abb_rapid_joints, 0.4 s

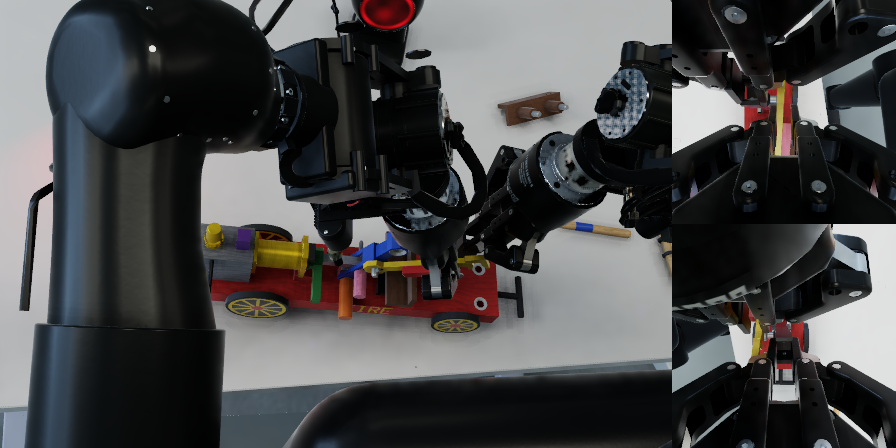R joints 117 -20 -41 101 94 -28 -20, 307 -95 177, 3 20 -98, 99 -10 1, 15. L joints -107 1 28 -85 -95 22 20, 283 -66 158, -6 -42 -90, -99 12 1, 15. Camera 3 197 883, 41 -18 -89, -9 -98 16
T_ROB_R: MoveAbsJ [117.1,-20.5,-40.7,101.5,93.7,-28.3,-20.1], vmax, fine, tool0;
T_ROB_R: g_MoveTo 15.3;
T_ROB_L: MoveAbsJ [-106.9,0.6,28.1,-85.1,-94.6,22.2,20.5], vmax, fine, tool0;
T_ROB_L: g_MoveTo 15.0;

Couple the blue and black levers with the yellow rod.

T_ROB_R: MoveAbsJ [117.6,-21.8,-43.4,102.7,91.4,-29.0,-21.5], vmax, fine, tool0;
T_ROB_R: g_MoveTo 12.2;
T_ROB_L: MoveAbsJ [-104.1,-1.8,28.7,-83.2,-93.9,21.4,18.9], vmax, fine, tool0;
T_ROB_L: g_MoveTo 12.9;
